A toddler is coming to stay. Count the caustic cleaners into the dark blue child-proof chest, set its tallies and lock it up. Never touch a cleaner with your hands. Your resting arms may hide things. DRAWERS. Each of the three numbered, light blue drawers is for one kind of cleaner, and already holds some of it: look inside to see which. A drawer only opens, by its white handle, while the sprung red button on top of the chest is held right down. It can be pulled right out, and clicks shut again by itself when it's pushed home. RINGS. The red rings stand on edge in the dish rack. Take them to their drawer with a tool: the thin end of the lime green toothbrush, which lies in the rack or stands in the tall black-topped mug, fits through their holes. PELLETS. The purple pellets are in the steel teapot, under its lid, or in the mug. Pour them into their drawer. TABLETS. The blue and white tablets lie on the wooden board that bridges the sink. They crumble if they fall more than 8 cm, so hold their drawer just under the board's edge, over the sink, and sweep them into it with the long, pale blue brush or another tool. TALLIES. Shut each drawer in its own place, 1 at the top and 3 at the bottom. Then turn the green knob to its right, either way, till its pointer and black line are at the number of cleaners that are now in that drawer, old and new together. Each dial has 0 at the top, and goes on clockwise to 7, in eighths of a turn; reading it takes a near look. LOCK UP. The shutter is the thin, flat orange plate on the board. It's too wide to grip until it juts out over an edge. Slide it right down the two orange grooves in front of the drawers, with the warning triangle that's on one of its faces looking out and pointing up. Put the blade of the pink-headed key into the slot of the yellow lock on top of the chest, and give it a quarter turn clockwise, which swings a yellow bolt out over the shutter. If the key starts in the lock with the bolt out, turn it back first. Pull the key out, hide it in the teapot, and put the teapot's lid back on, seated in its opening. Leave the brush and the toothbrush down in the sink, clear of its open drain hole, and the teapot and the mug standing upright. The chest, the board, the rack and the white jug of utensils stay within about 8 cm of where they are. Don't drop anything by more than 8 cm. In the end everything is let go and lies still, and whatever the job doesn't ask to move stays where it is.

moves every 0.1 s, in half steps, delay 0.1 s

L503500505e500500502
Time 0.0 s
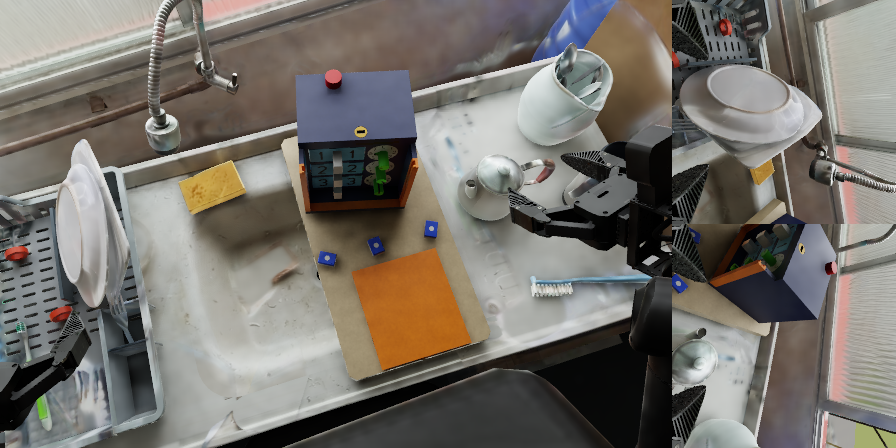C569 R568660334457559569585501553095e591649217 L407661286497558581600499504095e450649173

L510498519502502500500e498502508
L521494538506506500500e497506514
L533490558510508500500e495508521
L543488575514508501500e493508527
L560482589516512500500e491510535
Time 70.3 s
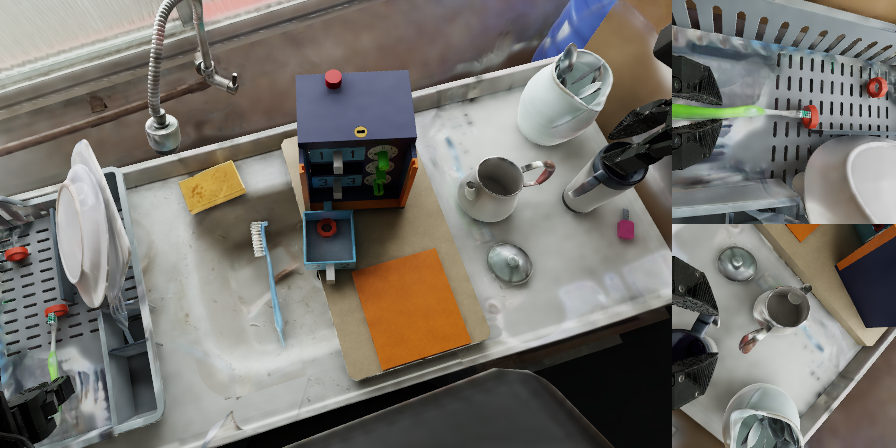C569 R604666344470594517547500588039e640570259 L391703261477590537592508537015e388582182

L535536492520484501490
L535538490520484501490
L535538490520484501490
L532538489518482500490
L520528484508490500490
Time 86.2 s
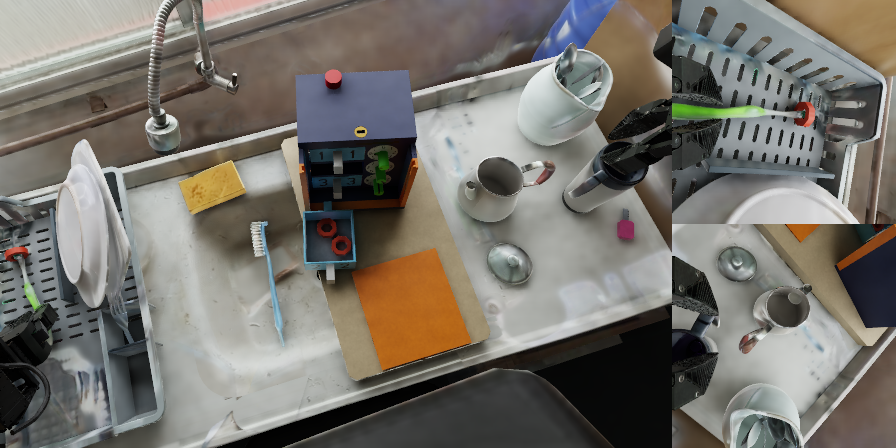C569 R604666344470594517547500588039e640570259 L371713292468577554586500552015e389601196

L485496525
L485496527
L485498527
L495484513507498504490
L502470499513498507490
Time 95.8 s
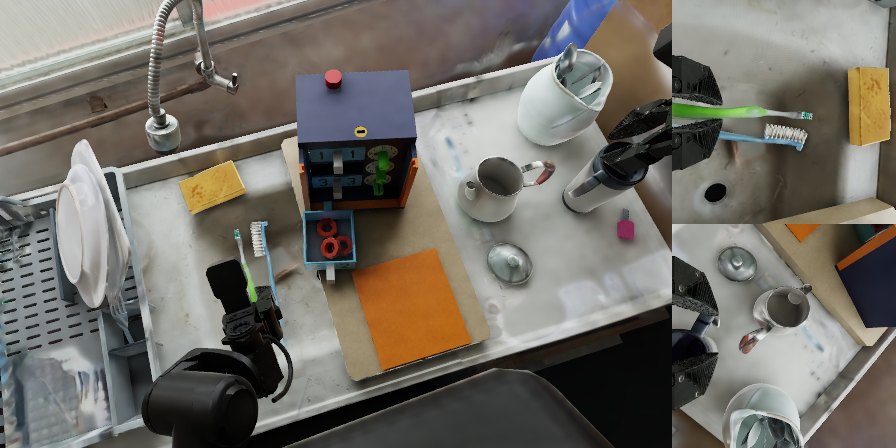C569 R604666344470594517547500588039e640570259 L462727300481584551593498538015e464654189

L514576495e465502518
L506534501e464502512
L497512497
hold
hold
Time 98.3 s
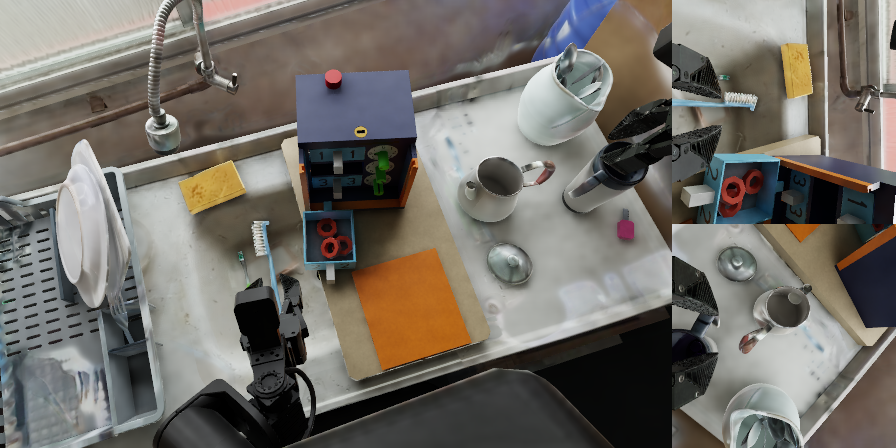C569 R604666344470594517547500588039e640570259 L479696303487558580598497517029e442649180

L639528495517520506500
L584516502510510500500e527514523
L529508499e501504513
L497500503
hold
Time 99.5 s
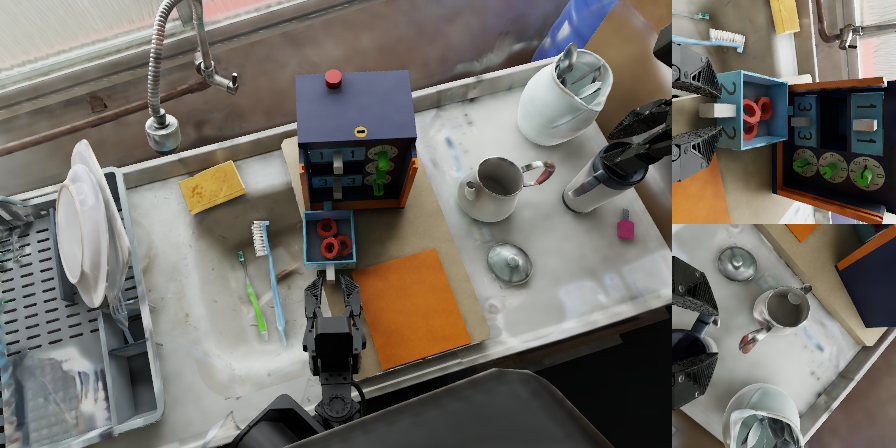C569 R604666344470594517547500588039e640570259 L500705306496547588600500505029e447652185

L498504510500500500470
L499500504500500500480
L500500502500500500487
L500500502500500500486
L500500502500500500486
R449490514501490504500 L506480501
R396482528501478511500 L512460501
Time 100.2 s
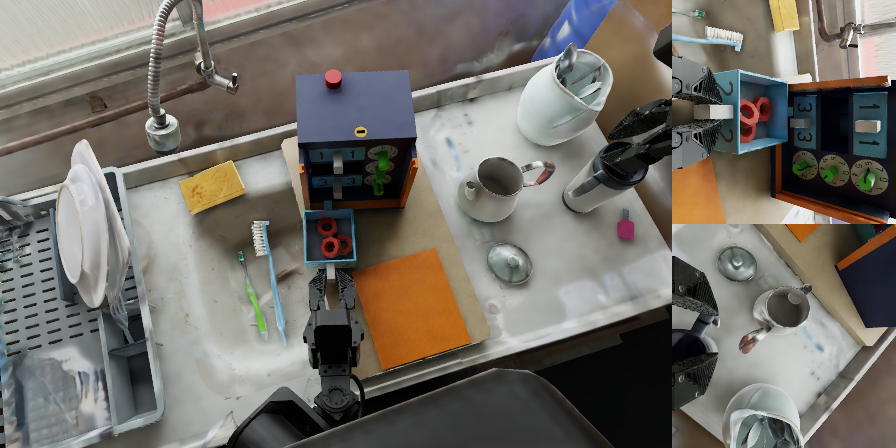C569 R603666344470594516547500589039e640572260 L500705308496547588600500504014e448653187

R361476538502472515500 L517448506
R362476540505474514500 L519448507500498498490
R360472541506474516500 L518450509496494499490
R362472540504474516500 L519452513492492498490e519508532
R364472540505474514500 L516452520490490498490e524508543
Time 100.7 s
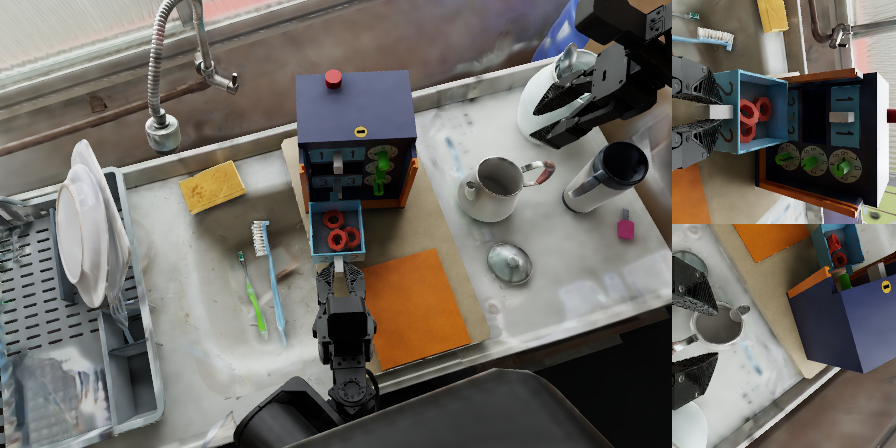C569 R573661353458590510525502597039e633588272 L503695308493551586600501507014e451653189

R361472538505474514500 L515450524492490498490
R363470538503474513500e419558568 L515452524490488498490
R365472538503474511500e409550568 L513456522490486498490
R359476537502476509487 L508470516497492497490e510502542
R363478536501478504487 L502488507e477500533
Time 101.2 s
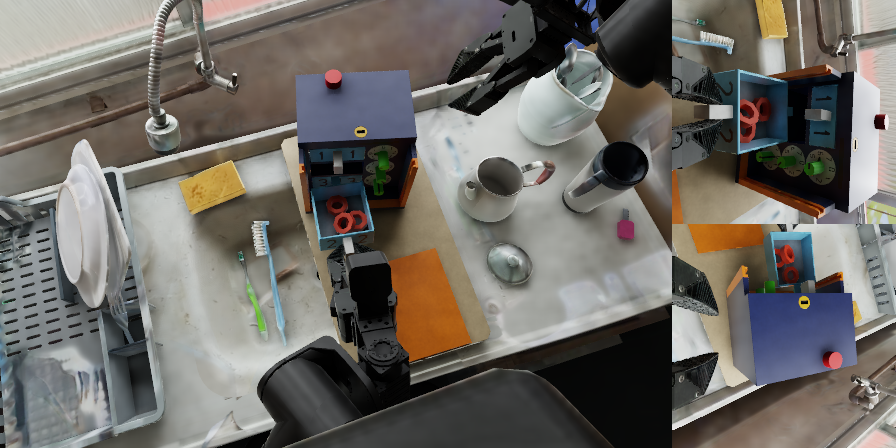C569 R540656362449586501503501600038e614601289 L507686312486559579599500517014e461655198

R363476538502478500477 L495496505
R365478537502478499483
R363476536502478499476
R363476536500478498482 Le482498516
R415482520500488500491 Le482498516
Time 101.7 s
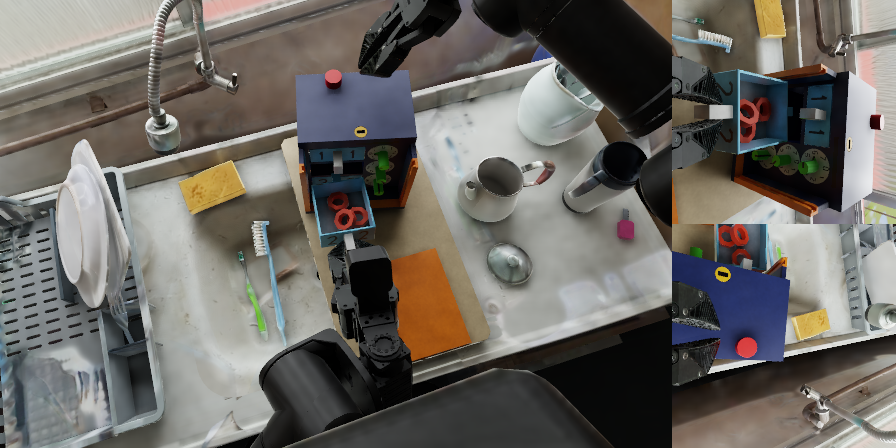C569 R508653371451587491483500599005e586600304 L507685313486559579598500518014e458655202

R468488506
R503498505
hold
hold
hold
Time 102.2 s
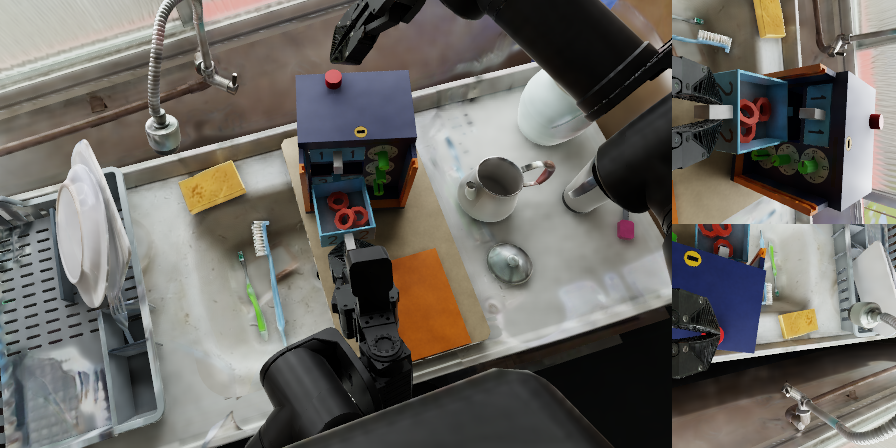C569 R501651373451586490480500598000e575597306 L507684313486559580598500517014e457655203

hold
hold
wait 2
L499500520
L500500541
L498496541
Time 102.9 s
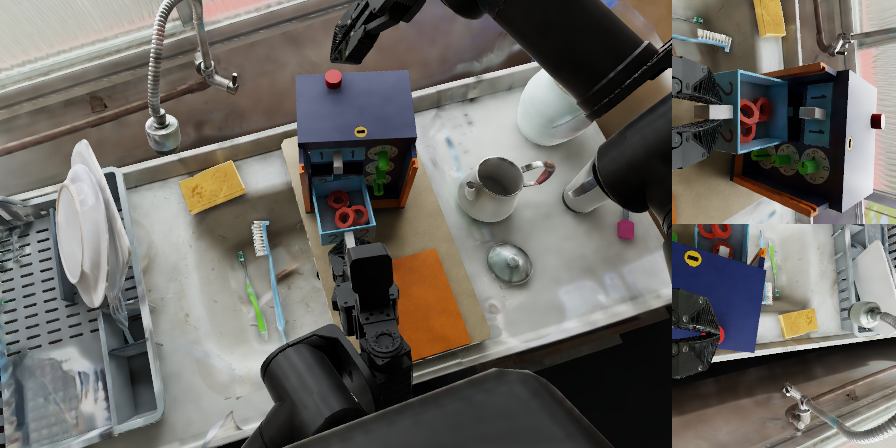C569 R501651373451586490480500598000e575597306 L507685315486559579598500517014e456655205

L497496528e487496534
L501494515e483496529
L499490512
L503494511
L503498511
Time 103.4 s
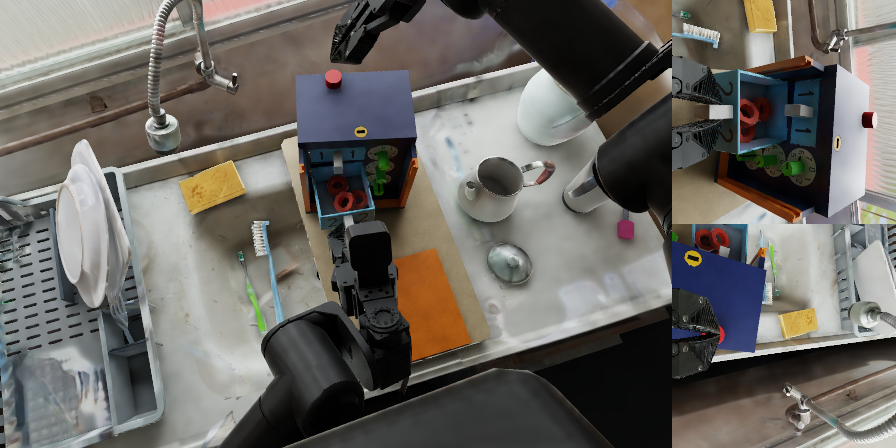C569 R501651373451586490480500598000e575597306 L507684321486559580598500518014e455654211

L498506516508504500490
L491512518514510501490e449492508
L496508507510508502490e458492510
L499502504
hold
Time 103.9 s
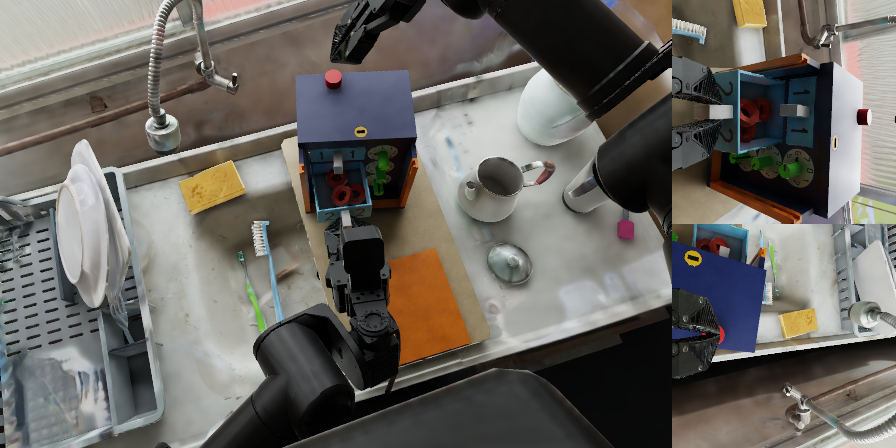C569 R501651373451586490480500598000e575597306 L506685324488554584599500514014e449653213

hold
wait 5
L494506509508510500490
L485516517516518500490
L488510530510512500490
L497504538
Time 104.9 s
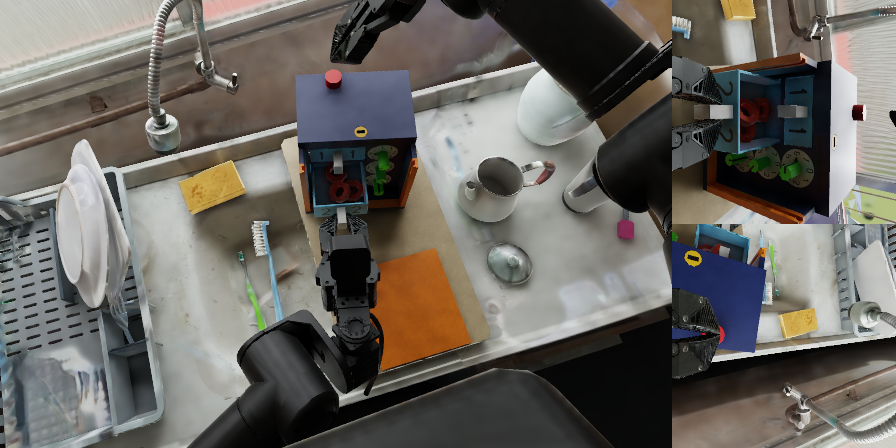C569 R501651373451586490480500598000e575597306 L504687326494548588600500507014e444652213

L499498547
L498498549e502490544
L497498547e498488543
L498498543
L500498535
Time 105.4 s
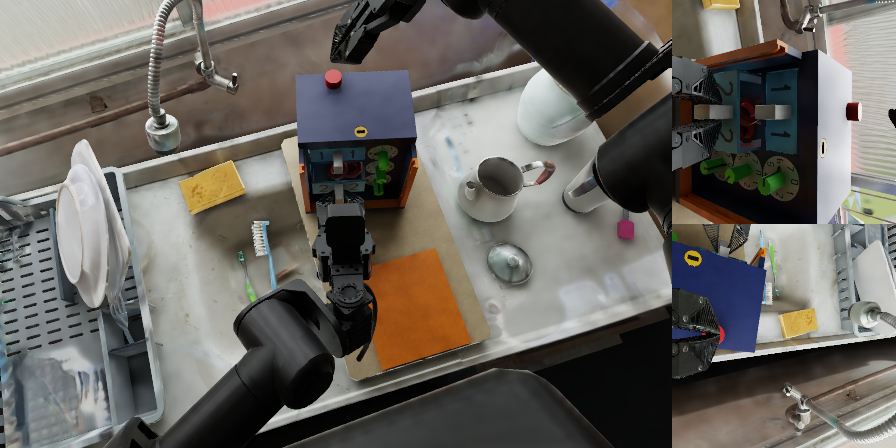C569 R501651373451586490480500598000e575597306 L503688337495547588600500506014e444650221

L499498531
L500498525
L499498520e494490525
L500498516e490488524
L500498516
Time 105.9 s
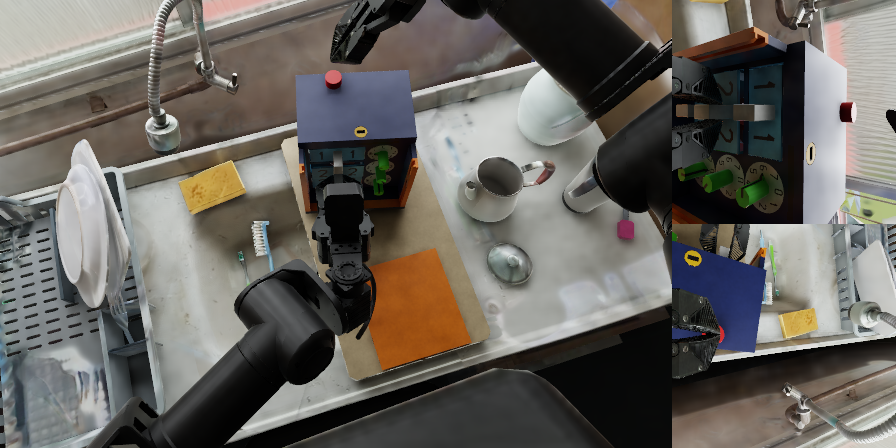C569 R501651373451586490480500598000e575597306 L503688344495547588600500506014e445649226

L500498510
L501498504
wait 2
R500518500 L500500502502500500518
R500534500 L500500502502500500518
R499542496 L500528492500500500516
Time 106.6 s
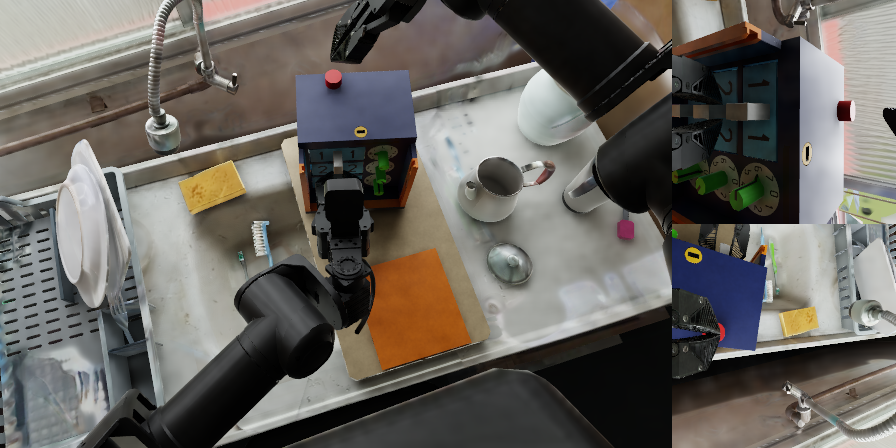C569 R501652374451586491480499598000e575598306 L503688345495547588600500505020e445648228

R498540493 L499554481498498500508
R498534493 L501566478
R497530495 L502560482e502502499
R497518495 L500538502e501494515
R498512493 L495520519
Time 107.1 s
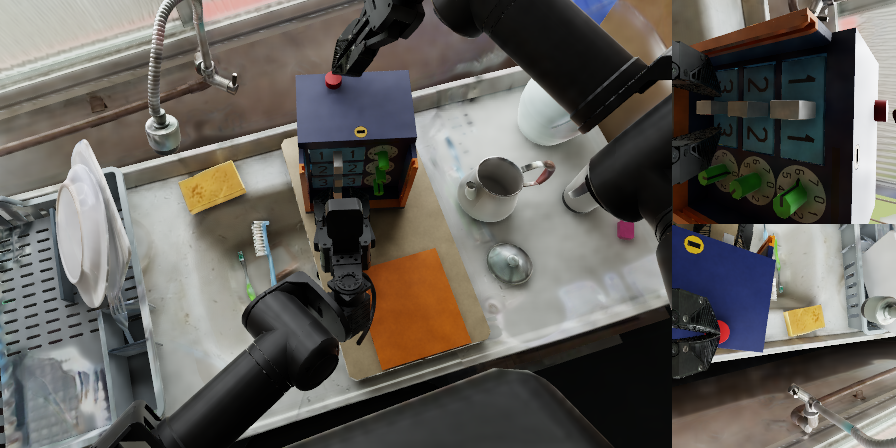C569 R501659374450586490480500598000e575600305 L503699343495547588600499506032e446649227

R498508493 L495502519501500502467
R499508496 L496502507500500502467
R499508496 L498502501500500500477
R499508496 L502502500500500500486
R499508496 L502502500500500500486
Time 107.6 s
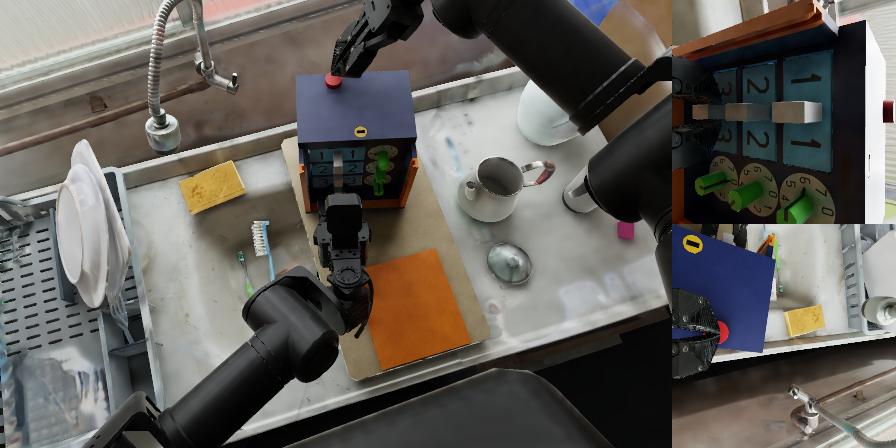C569 R501660374450586490480500598000e575601305 L503700345495547588600500506014e447648229

R499506496 L502502500500500500486
R499506496
R499506496
R500506498
R500506498
R499506498
R499506496
R501506496
R500506498
R500506498
R500506498
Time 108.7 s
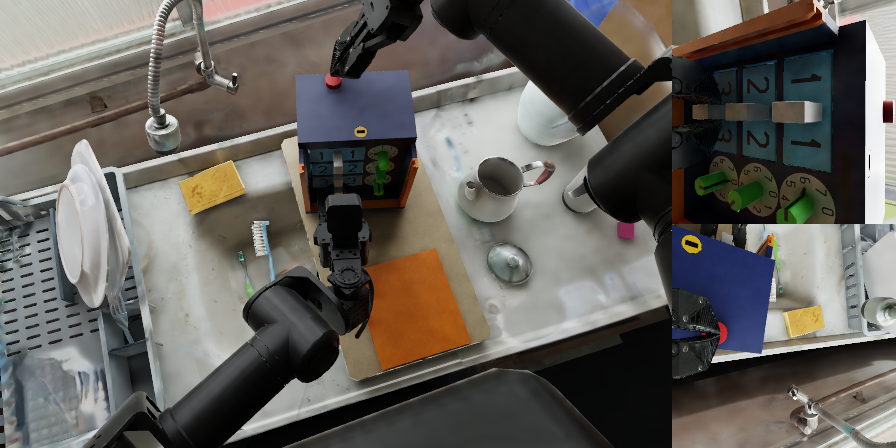C569 R500660373450586490480500598000e575601305 L503700345494547588600500506014e447648229

R500506498 L500502490
R500506498 L501502478
R500506498 L503502464
R500506498 L504504458
R500506498 L503504453
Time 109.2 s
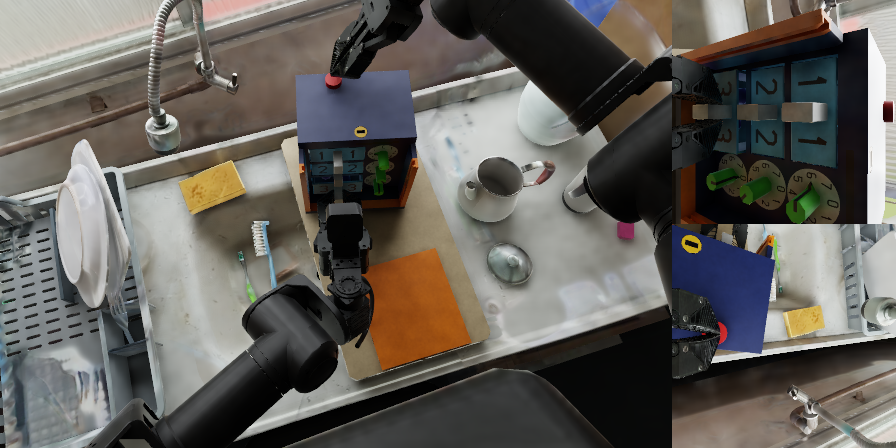C569 R500660373450586490480500598000e575601305 L503700341495547588600500506014e445649226

R500506498 L504504451e478502480
R500466498 L504504451e478500480
R502426499 L503504453
R501436504 L503504470
R500468508 L503504486
